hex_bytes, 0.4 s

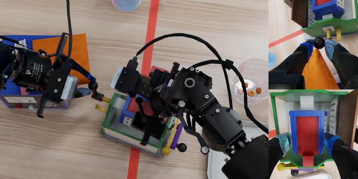R 19 815 243, -34 93 14, 38 0 92, 49. L -87 798 286, 80 60 -2, -33 42 -85, 19. Camera 913, 0 94 33, 100 0 0

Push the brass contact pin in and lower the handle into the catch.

7E47FB8047FB7D77F8AB287E81B8697F97F6802D6D
